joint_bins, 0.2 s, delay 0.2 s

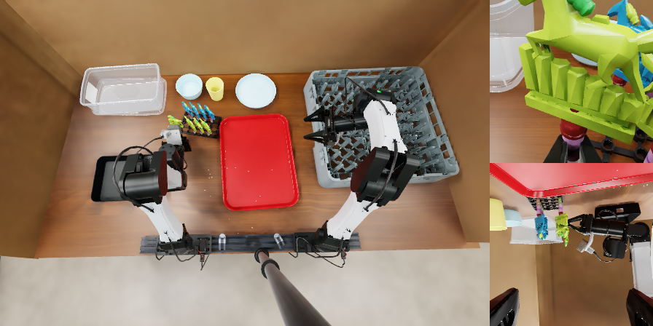R joints -15 118 100 -90 -61 75, 375 -192 203, 8 89 -46, -99 13 9, 67. L joints 8 119 29 76 1 2, 443 293 64, 97 8 -23, 8 -100 -1, 9. Camera 29 30 895, 31 -1 -95, -2 -100 0

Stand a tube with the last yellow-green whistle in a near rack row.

128 128 128 128 128 128 185 128 128 128 128 128 128 12
